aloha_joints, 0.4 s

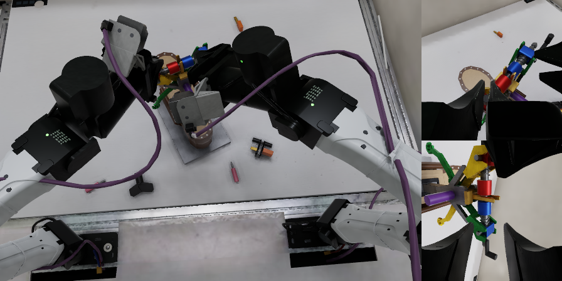R joints 43 74 69 -22 -12 -79, 304 -25 287, 50 74 -45, 49 19 85, 41. L joints -43 69 58 -2 -13 -4, 321 57 290, 85 -48 -21, -49 -87 1, 9. Camera -30 -28 804, 33 -1 -94, -7 -100 -1
[-0.743, 1.210, 1.017, -0.030, -0.233, -0.061, 0.10, 0.744, 1.291, 1.201, -0.388, -0.202, -1.373, 0.47]

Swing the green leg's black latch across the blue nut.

[-0.747, 1.203, 1.027, -0.047, -0.236, -0.062, 0.35, 0.744, 1.291, 1.201, -0.389, -0.202, -1.373, 0.48]
